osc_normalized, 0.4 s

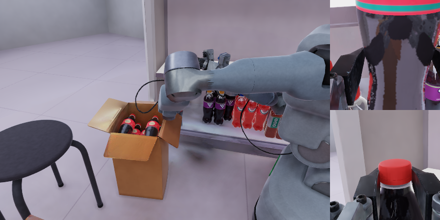R 559 -44 472, 95 -29 8, -29 -96 0, 28. L 560 -44 321, 32 -95 -8, -95 -32 0, 59. Camera 7 821 769, 55 -66 -51, -77 -64 0

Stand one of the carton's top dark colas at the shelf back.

[0.002, 0.004, -0.007, 0.000, 0.000, 0.000, 1.00, -0.001, -0.004, 0.010, -0.008, -0.007, 0.002, -0.71]
